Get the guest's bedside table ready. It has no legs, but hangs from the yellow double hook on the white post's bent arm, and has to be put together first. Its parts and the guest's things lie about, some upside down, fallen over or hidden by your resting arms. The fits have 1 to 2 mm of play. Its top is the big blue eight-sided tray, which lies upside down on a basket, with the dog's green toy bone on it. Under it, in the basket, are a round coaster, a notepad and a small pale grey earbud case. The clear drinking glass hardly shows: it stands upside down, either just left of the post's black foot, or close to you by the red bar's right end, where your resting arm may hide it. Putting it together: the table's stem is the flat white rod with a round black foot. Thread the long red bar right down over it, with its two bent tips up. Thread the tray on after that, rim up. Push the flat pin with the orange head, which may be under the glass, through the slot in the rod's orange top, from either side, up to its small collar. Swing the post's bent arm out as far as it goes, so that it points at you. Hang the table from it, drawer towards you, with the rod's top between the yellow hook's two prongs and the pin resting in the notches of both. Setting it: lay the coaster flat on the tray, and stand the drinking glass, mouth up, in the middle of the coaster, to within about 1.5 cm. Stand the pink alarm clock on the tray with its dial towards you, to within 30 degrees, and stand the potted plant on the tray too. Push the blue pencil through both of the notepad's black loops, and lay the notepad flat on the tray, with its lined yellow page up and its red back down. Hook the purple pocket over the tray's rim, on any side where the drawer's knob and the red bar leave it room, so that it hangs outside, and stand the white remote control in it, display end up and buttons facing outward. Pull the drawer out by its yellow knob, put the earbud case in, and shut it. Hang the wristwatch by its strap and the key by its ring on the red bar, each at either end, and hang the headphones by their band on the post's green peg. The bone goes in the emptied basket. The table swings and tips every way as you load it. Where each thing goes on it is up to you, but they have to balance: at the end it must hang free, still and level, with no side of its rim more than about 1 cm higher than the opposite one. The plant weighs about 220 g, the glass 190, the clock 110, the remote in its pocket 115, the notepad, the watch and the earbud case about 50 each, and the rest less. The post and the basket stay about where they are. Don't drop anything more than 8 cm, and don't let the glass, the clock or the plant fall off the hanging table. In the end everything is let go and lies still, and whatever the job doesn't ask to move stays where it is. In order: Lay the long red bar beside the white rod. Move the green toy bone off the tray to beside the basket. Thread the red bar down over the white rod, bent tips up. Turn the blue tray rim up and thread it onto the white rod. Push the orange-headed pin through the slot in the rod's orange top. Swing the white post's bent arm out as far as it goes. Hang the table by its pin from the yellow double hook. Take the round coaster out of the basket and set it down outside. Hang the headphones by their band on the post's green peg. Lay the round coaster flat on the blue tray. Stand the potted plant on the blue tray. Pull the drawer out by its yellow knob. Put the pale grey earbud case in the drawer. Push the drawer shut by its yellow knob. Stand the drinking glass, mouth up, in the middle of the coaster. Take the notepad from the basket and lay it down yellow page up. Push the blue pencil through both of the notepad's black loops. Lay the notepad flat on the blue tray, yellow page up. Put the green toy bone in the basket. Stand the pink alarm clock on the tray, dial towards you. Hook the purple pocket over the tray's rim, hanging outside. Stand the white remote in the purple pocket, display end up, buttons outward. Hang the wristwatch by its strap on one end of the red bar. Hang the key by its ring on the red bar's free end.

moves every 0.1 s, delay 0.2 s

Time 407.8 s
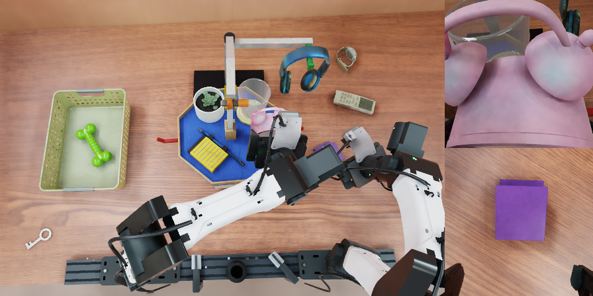C572 R582705302481592535588500547080 L528678315486556581598518504084

L499497501
L500497500
L500497500
L501498500
